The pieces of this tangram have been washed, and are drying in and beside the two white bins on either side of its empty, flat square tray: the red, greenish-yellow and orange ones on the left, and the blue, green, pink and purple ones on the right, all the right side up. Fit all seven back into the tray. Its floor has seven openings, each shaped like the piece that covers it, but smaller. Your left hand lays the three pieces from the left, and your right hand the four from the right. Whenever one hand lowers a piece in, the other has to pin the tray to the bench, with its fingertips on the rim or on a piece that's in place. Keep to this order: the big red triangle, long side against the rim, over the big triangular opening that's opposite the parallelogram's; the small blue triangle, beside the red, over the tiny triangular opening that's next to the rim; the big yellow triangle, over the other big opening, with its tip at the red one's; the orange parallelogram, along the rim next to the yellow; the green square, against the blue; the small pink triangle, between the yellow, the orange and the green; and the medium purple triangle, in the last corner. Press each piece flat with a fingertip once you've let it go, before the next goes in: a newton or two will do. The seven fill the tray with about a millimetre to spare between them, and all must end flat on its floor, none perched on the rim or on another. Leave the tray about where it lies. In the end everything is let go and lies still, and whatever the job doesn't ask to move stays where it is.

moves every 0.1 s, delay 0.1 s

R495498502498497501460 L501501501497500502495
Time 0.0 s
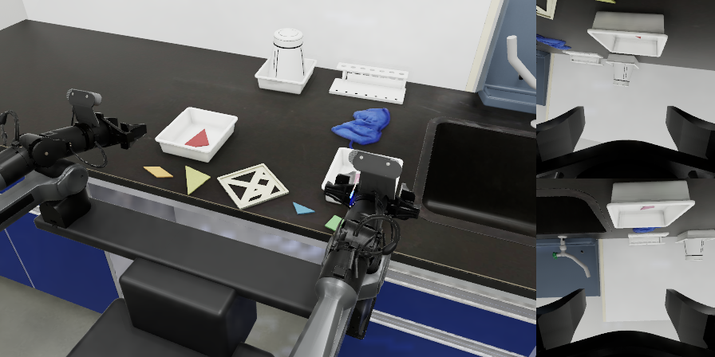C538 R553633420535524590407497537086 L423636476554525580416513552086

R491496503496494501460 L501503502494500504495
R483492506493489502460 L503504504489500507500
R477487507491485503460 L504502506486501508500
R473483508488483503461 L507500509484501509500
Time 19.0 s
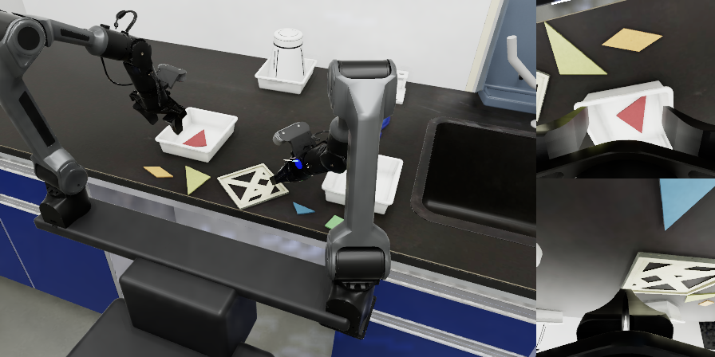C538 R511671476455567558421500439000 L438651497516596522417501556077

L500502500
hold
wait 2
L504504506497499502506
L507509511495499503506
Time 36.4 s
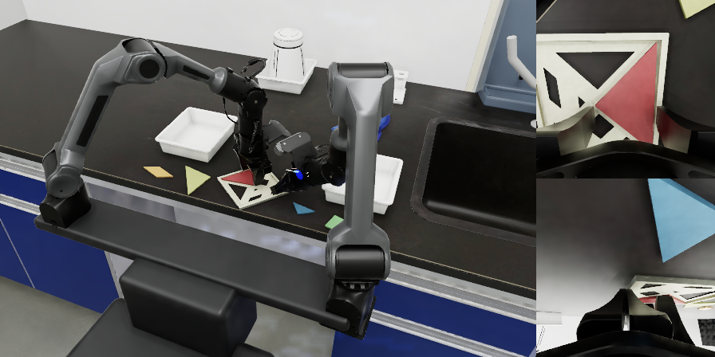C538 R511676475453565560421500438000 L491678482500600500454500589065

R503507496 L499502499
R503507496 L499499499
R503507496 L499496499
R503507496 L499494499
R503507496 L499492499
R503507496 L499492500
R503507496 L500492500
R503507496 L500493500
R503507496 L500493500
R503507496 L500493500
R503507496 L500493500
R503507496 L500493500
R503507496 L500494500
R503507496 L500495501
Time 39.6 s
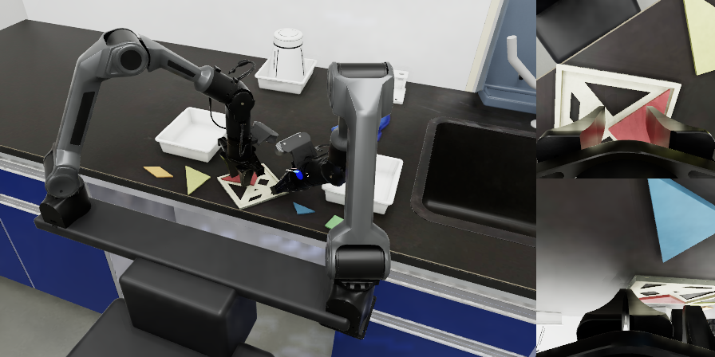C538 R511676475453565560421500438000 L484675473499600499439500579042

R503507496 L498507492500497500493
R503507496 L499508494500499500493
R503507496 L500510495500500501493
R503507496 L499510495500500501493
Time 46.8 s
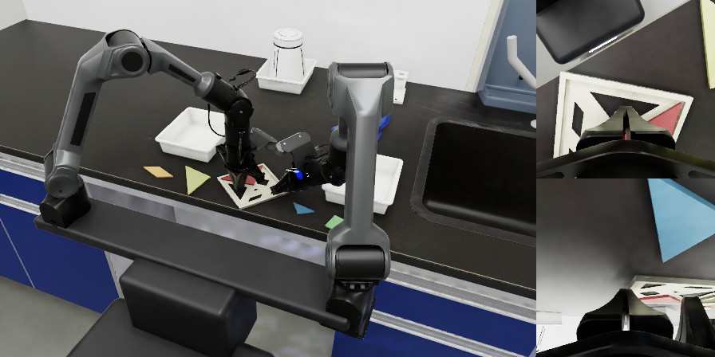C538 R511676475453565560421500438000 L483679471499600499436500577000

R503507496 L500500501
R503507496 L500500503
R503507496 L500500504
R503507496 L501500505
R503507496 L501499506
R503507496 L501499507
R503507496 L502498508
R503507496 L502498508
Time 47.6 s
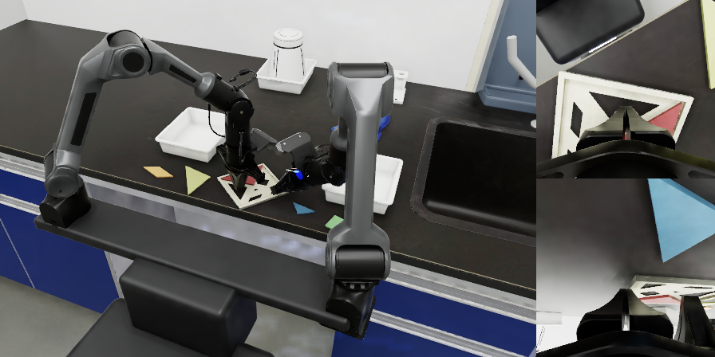C538 R511676475453565560421500438000 L484679471499600499436500577000

R503507496 L502498508
R503507496 L501498508
R503507496 L501498508
R503507496 L501498508
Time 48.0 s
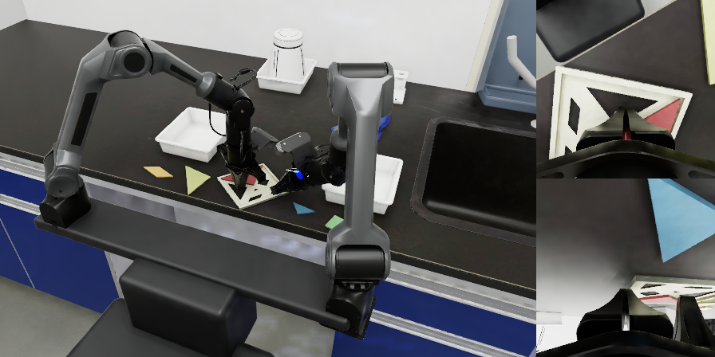C538 R511676475453565560421500438000 L484679472500600499436500576000

R503507496 L500498507
R503507496 L499499505
R503507496 L500499505
R503507496 L500498505
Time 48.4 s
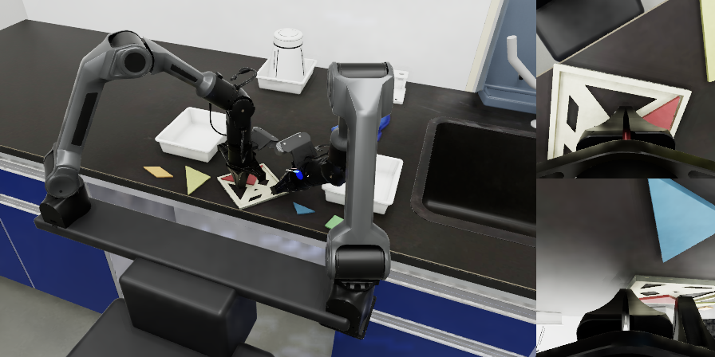C538 R511676475453565560421500438000 L484679473500600499436500577000

R503507496 L499498503
R503507496 L499498499
R503507496 L500496499
R503507496 L499494500
R503507496 L499491500
R503507496 L499489500
R503507496 L499490500
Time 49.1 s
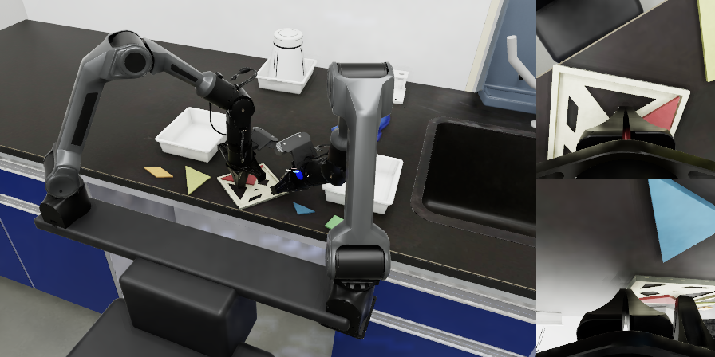C538 R511676475453565560421500438000 L484679473499600499436500577000

R503507496 L500491501
R503507496 L501493501
R503507496 L501493500
R503507496 L501493500
R503507496 L500494500
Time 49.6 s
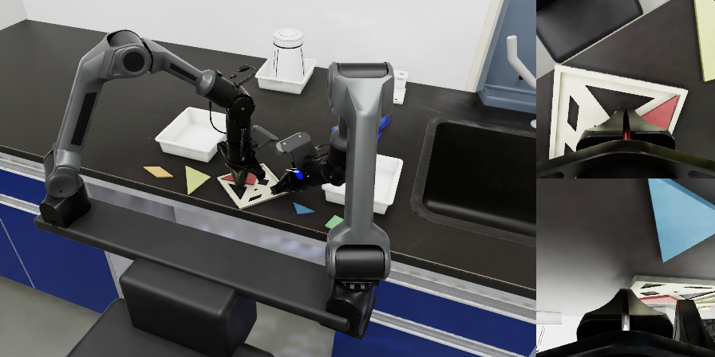C538 R511676475453565560421500438000 L484678473499600499436500577000

R503507496 L500495500
R503507496 L501497500
R503507496
R503507496
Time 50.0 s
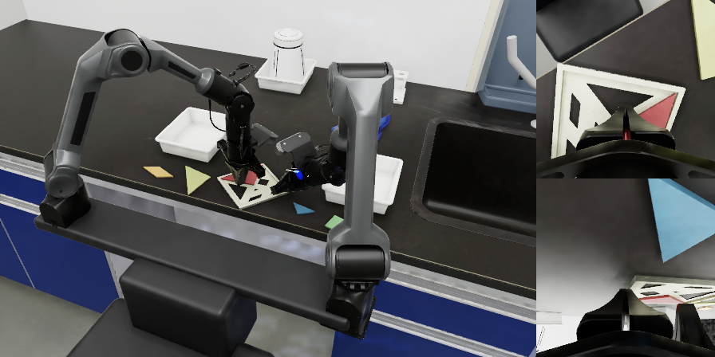C538 R511676475453565560421500438000 L484676473500600499436500577000

R503507496
R503507496
R503507496 L503500505501500499500
R503507496 L505499510502500498500
R503507496 L507499514502500497500
R503507496 L508501516503500497500
R503507496 L509502517503501497500
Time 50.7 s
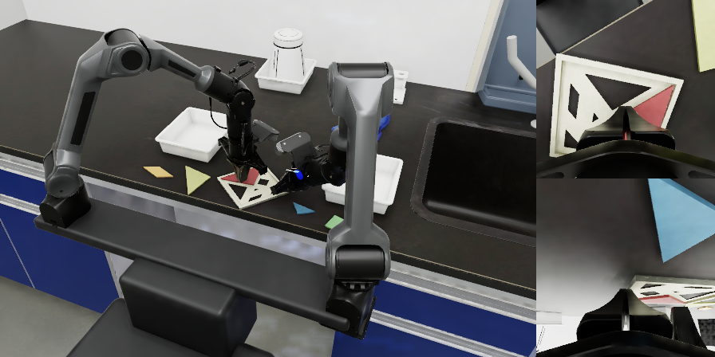C538 R511676475453565560421500438000 L486675475502600500435501576000

R503507496 L509503517503502497500
R503507496 L507504513503502498500
R503507496 L507504512503502498500
R503507496 L507504511503502498500
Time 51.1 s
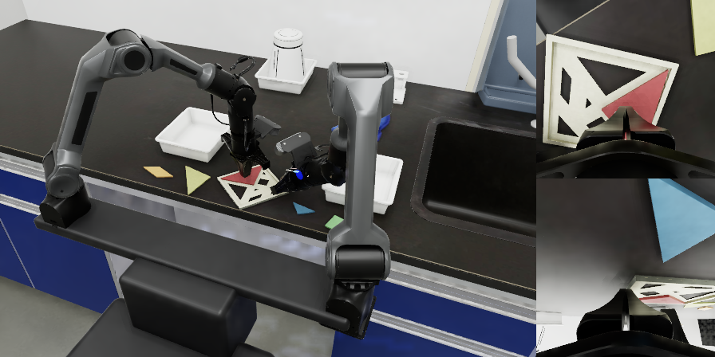C538 R511676475453565560421500438000 L487675479504600502435501576000

R503507496 L507504512503502498500
R503507496 L506504510503502498500
R503507496 L504504508502502498500
R503507496 L503505505502502499500
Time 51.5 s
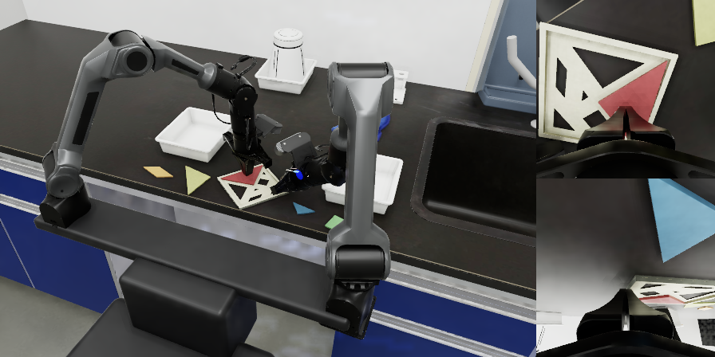C538 R511676475453565560421500438000 L489675481505600503435501576000

R503507496 L503506505
R503507496 L503507504
R503507496 L503507504
R503507496 L503507504502502499500
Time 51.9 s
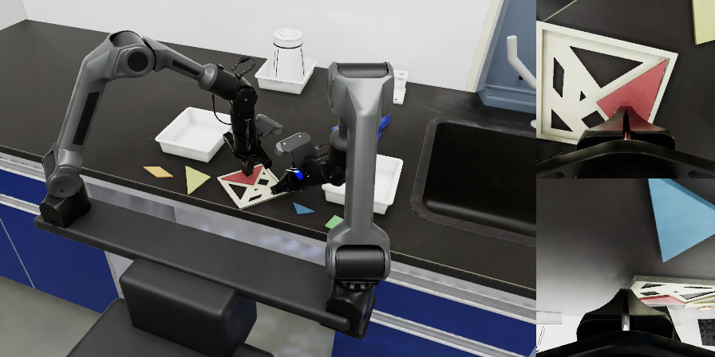C538 R511676475453565560421500438000 L489676481505600503435501576000

R503507496 L503507504
R503507496 L502507504
R503507496 L501507503
R503507496 L501507504
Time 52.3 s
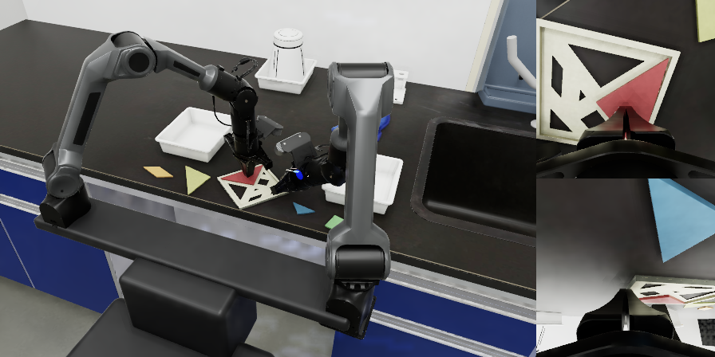C538 R511676475453565560421500438000 L489677482506600503435501576000

R503507496 L500507503
R503507496 L500506503
R503507496 L500506503
R503507496 L500506503
R503507496 L500505503
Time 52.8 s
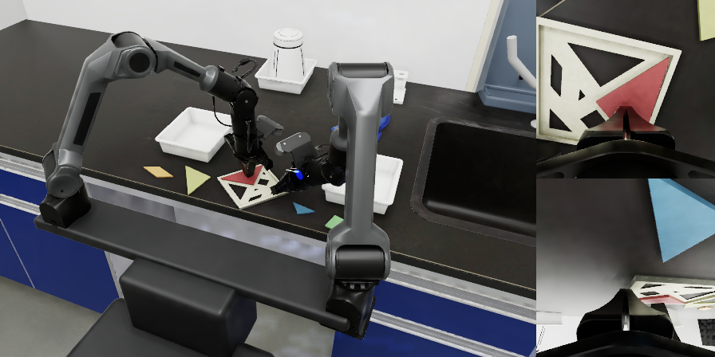C538 R511676475453565560421500438000 L490677482506600504435501576000

R503507496 L499504502
R503507496 L499503501
R503507496 L499502501
R503507496
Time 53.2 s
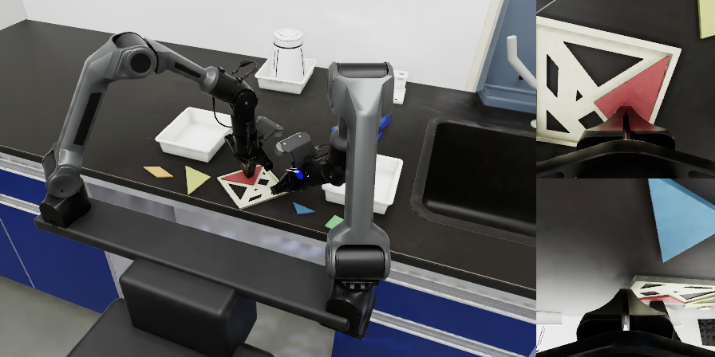C538 R511676475453565560421500438000 L490678482507600504436501577000

R503507496
R503507496 L499502501
R503507496 L499501502
R503507496 L498501503
R503507496 L498501503
R503507496 L498502503
R503507496 L498501504
R503507496 L498501504
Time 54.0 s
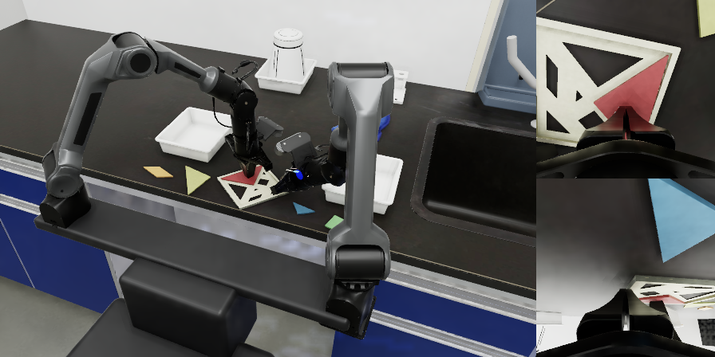C538 R511676475453565560421500438000 L490678482507600504436501577000

R503507496 L498501503
R503507496 L498502503
R503507496 L498502503
R503507496 L498501502
R503507496 L498501502
R503507496 L498501502
R503507496 L498502502
R503507496 L502496502500499499500
R503507496 L505491503501499497500
R503507496 L505488503
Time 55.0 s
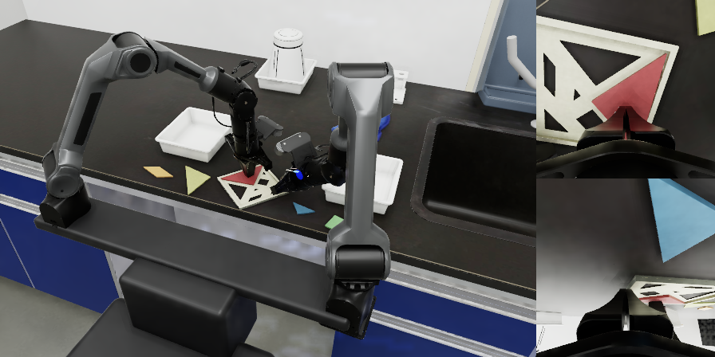C538 R511676475453565560421500438000 L490678483507600505436501577000

R503507496 L505485502
R503507496 L505486501
R503507496 L505486499
R503507496 L502488495500501499500
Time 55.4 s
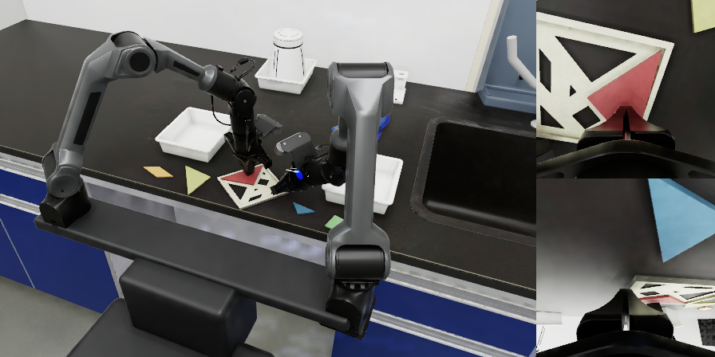C538 R511676475453565560421500438000 L489677484508600505436501576000

R503507496 L499490491499501500500
R503507496 L496492487498501501500
R503507496 L494494484498501502500
R503507496 L493494482498501503500
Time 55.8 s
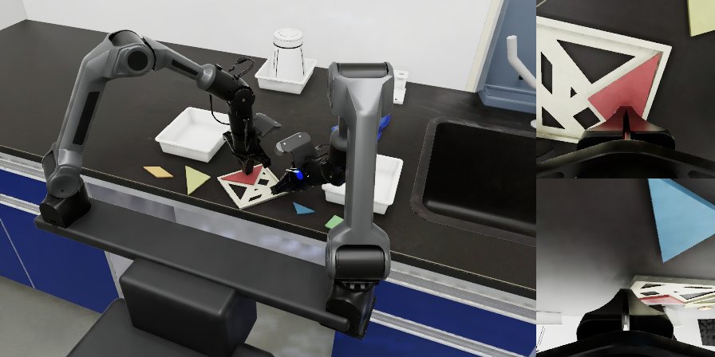C538 R511676475453565560421500438000 L488677483507600505436501577000

R503507496 L493494480497501502500
R503507496 L493494480497500502500
R503507496 L493494481497500502500
R503507496 L494495480497500502500
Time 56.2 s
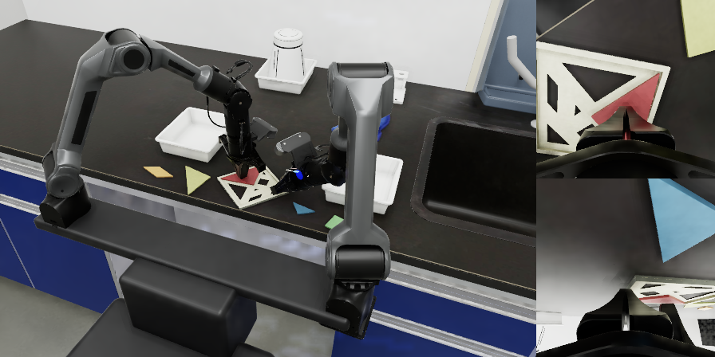C538 R511676475453565560421500438000 L485677480504600503437500578000

R503507496 L494495480497499502500
R503507496 L496495483497499502500
R503507496 L496495484497499502500
R503507496 L497495484497499502500
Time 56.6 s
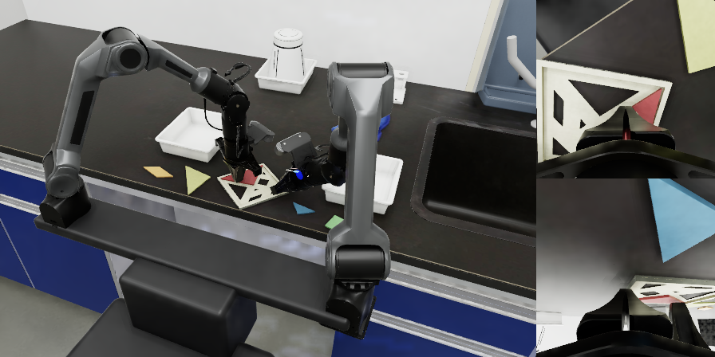C538 R511676475453565560421500438000 L483677477502600502438500578000

R503507496 L496495483497499502500
R503507496 L497495485497498501500
R503507496 L499496488497498501500
R503507496 L500498490497498500500
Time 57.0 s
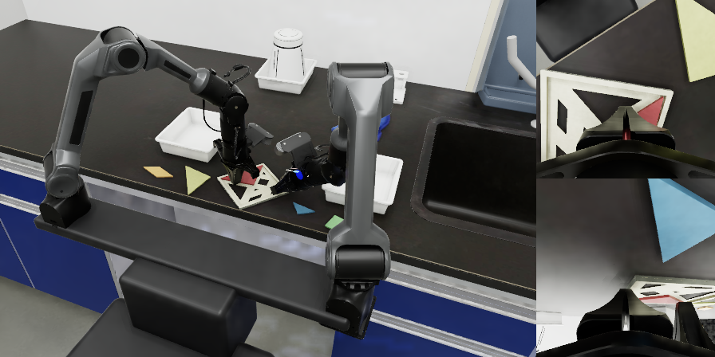C538 R511676475453565560421500438000 L481677475501600501438499579000

R503507496 L501499490
R503507496 L501500491
R503507496 L502500492
R503507496 L503500492
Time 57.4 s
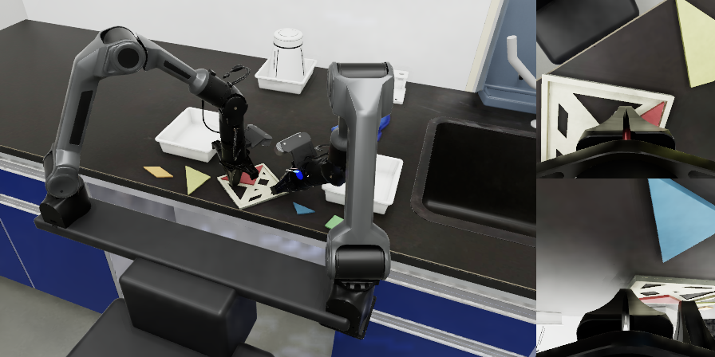C538 R511676475453565560421500438000 L480678474500600500438500578000

R503507496 L503501492
R503507496 L502502492
R503507496 L502501492
R503507496 L501501492
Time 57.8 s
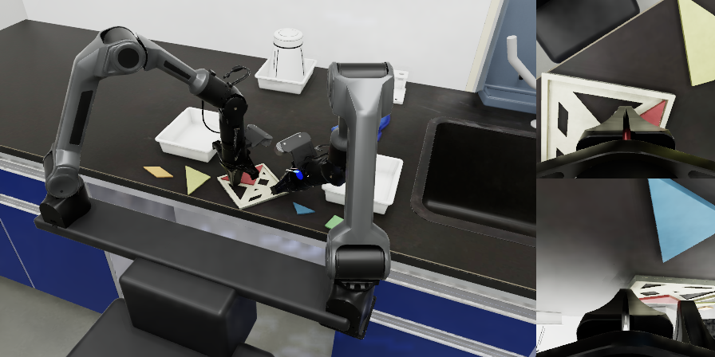C538 R511676475453565560421500438000 L481678474501600501438500578000

R503507496 L501501492
R503507496 L501501492
R503507496 L501501492
R503507496 L501501493
R503507496 L501500495
R503507496 L501499497
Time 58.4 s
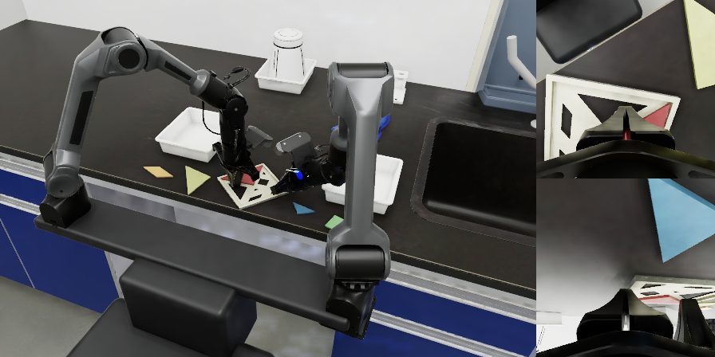C538 R511676475453565560421500438000 L481678473501600499437501578000

R503507496
R503507496
R503507496 L499499501
R503507496 L499499502
R503507496 L498499503
R503507496 L498499504
R503507496 L498499505
R503507496 L497499506
R503507496 L497499507
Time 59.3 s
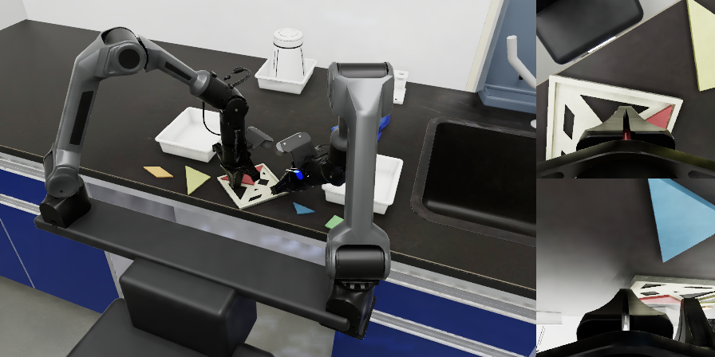C538 R511676475453565560421500438000 L481679472501600499437501577000

R503507496 L497499507
R503507496 L497499507
R503507496 L497499507
R503507496 L498499506
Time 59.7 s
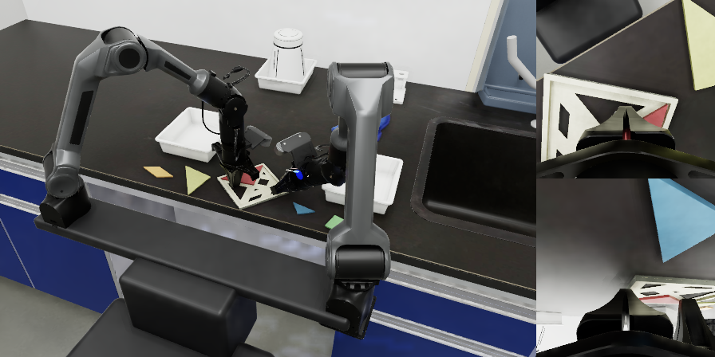C538 R511676475453565560421500438000 L481679473501600499436501577000

R503507496 L498499505
R503507496 L499499504
R503507496 L499499503
R503507496 L500499501
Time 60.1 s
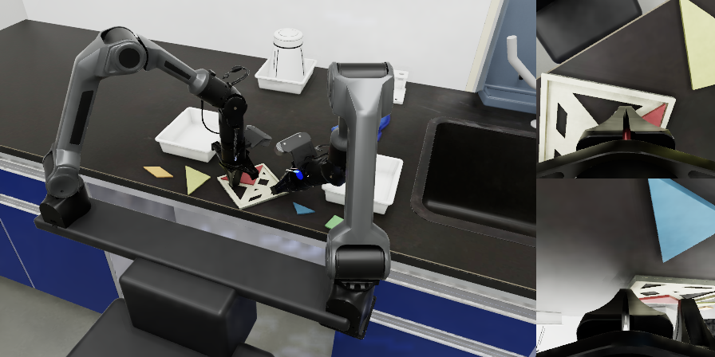C538 R511676475453565560421500438000 L480679474501600499436501577000

R503507496 L502498499
R503507496 L502496498
R503507496 L501494499
R503507496 L501492499
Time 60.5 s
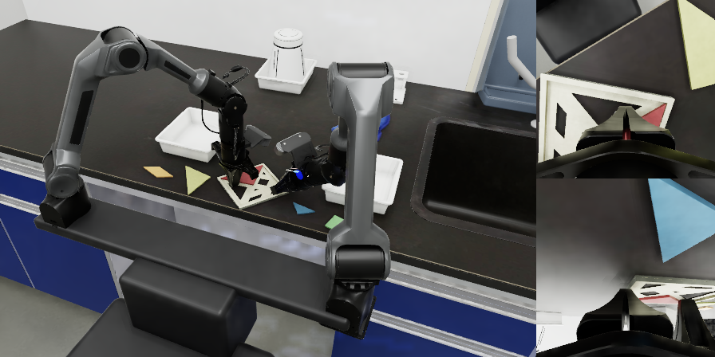C538 R511676475453565560421500438000 L480679474500600499436501577000

R503507496 L502490499
R503507496 L503491499
R503507496 L503492499
R503507496 L503494499
